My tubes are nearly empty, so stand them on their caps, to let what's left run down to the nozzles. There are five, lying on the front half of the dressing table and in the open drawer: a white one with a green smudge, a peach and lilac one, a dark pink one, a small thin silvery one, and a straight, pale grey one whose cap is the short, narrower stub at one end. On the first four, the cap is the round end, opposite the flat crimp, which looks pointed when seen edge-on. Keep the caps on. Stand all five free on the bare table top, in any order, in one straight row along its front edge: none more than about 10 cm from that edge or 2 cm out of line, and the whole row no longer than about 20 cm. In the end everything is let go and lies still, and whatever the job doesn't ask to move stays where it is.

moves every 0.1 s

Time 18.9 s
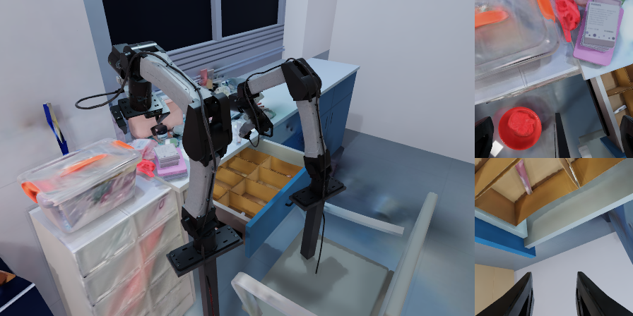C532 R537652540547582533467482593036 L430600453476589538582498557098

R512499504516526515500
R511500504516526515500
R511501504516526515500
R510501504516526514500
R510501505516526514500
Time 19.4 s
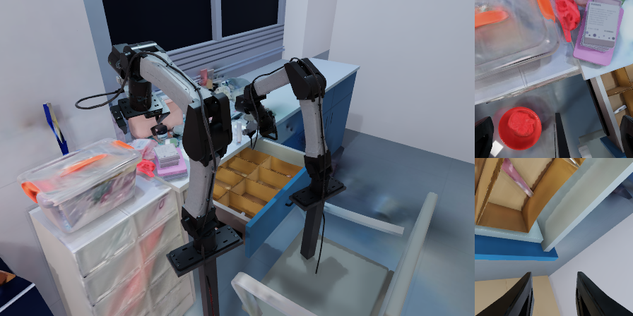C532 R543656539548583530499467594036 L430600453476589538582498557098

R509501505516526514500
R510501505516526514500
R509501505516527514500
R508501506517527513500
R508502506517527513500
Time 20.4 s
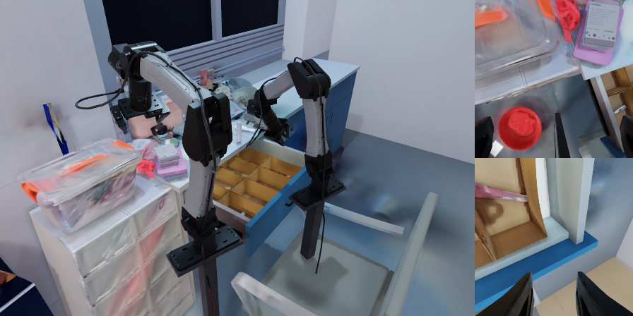C532 R553663538549584522556450567036 L430600453476589538582498557098

R507504507517527511500
R506503508518527511500
R506504508518527511500
R507506508517527510496
R507506508517527510500
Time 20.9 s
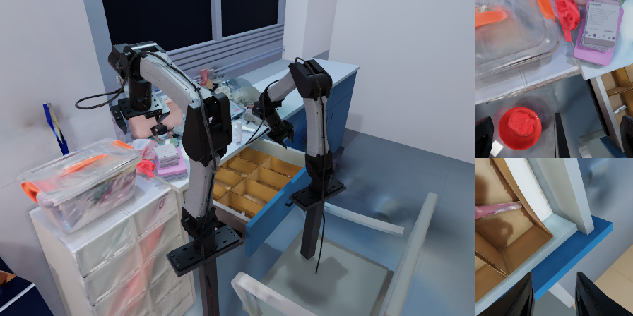C532 R558667538549585518578448535034 L430600453476589538582498557098

R507507509517527510500
R507509508517527509500
R506511508516528508500
R506512509516528508500
R506514508516528508500
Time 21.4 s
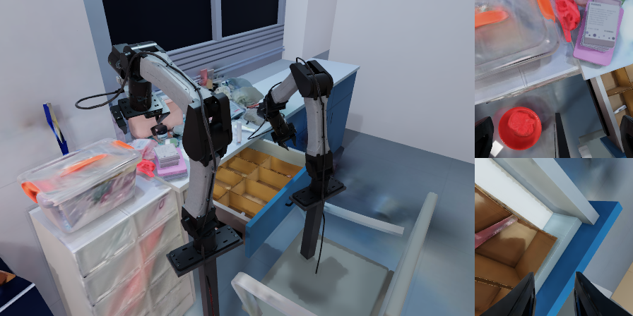C532 R561670539548586516587451501033 L430600453476589538582498557098

R507516507515528507500
R506517508515528507500
R505517509515528507500
R504518508515528507500
R503518508515528506500
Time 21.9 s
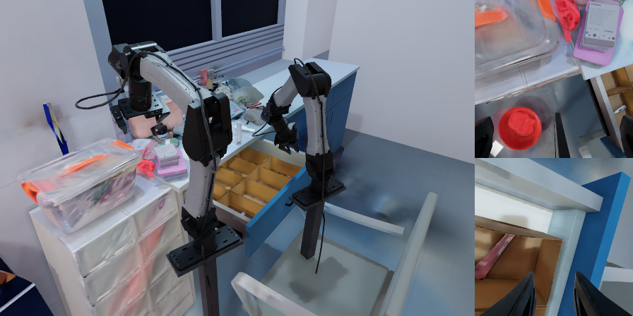C532 R564677539547587512585459467033 L430600453476589538582498557098

R501519509515528506500
R500520509515528505500
R497520509516528505500
R495521509516528505500
R491519510516527505500
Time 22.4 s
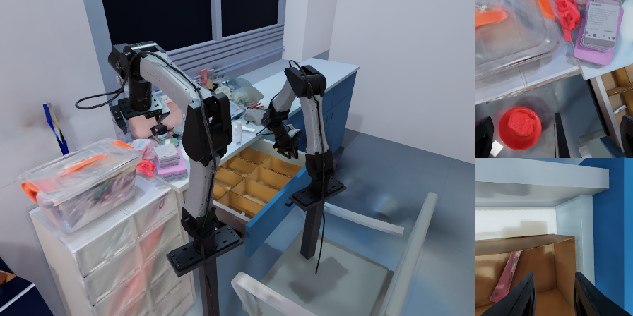C532 R564684540547588508573466440033 L430600453476589538582498557098

R489517510514525505500
R488513511513521504500
R488508513512517504500
R487506512511513503500
R488506511509511503500
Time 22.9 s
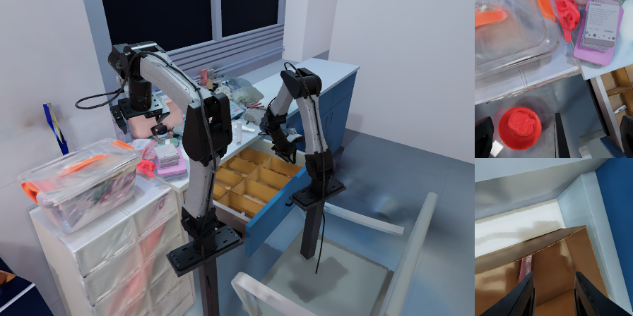C532 R562690540547588505556475421033 L430600453476589538582498557098

R488506510508510502500
R488506510508509502500
R489505509507508502500
R492503508506505502500
R494501508505503501500
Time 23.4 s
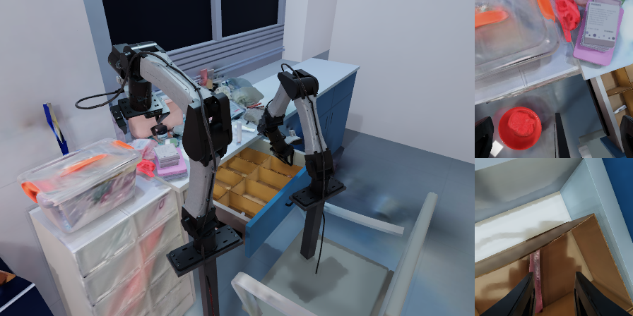C532 R560692541546589505549479415033 L430600453476589538582498557098

R495500508505502501500
R495500508504501501500
R495500508504501501500
R495500508504501501500
R496500507503500501500
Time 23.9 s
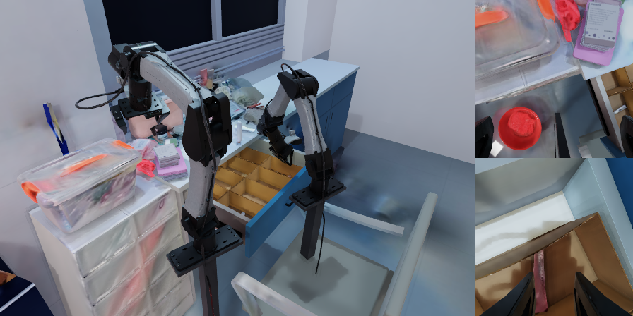C532 R559692542545589506548482414033 L430600453476589538582498557098

R497500505
R499500503
hold
hold
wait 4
R499513498502500501500
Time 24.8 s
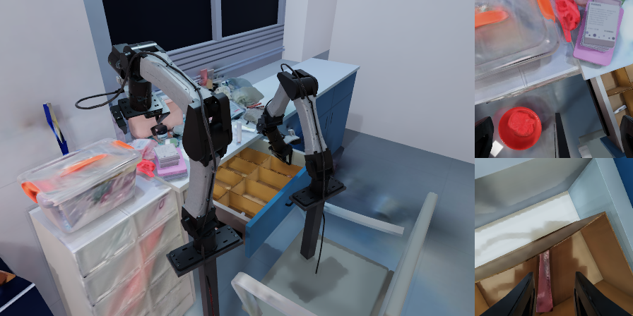C532 R558692543545589508548484414033 L430600453476589538582498557098

R496527497503500502500
R497540496504500503500
R498547496505500504500
R498536500505500505500
R497525504505501505500
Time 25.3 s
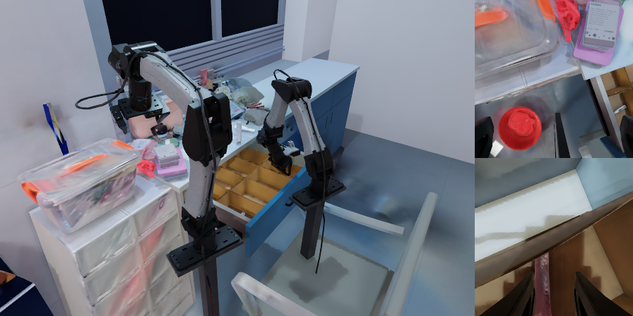C532 R558706541544590509549485414033 L430600453476589538582498557098

R496518507505501504500
R498516505503501503500
R501517502
R501516501
R500515502
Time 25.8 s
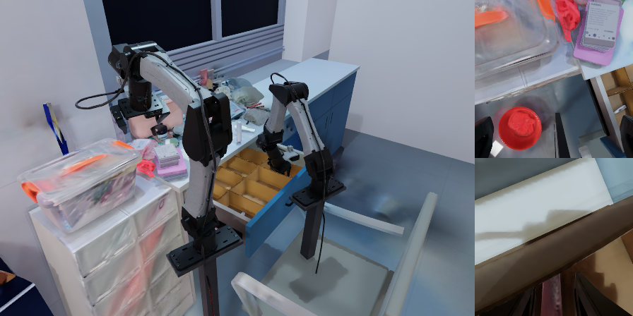C532 R558712542542590512549489413033 L430600453476589538582498557098

R500510503
R500507503
R500506502
R500506502
R500506502
R500506502
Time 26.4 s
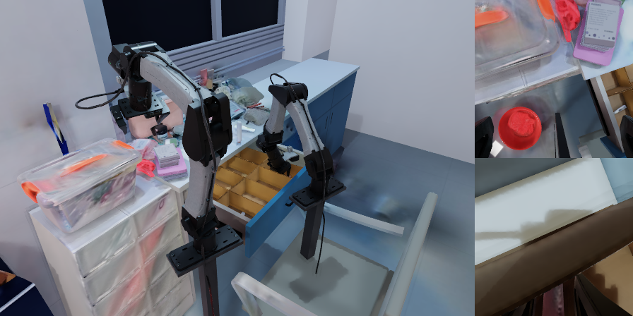C532 R557713542542590512550489414033 L430600453476589538582498557098

R500506501501501501474
R500506501501501501474
R500506501501501501488
R501506500501501501494
R501506500501501501494
R501506500501501501494
R500501500501502501490
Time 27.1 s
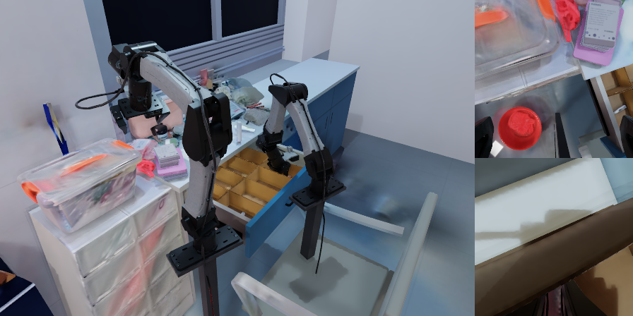C532 R557713542542590512550488414014 L430600453476589538582498557098

R500496499501504501490
R500492500501508503490
R499489500501513504490
R499482499499518507490
R500476498497521509490
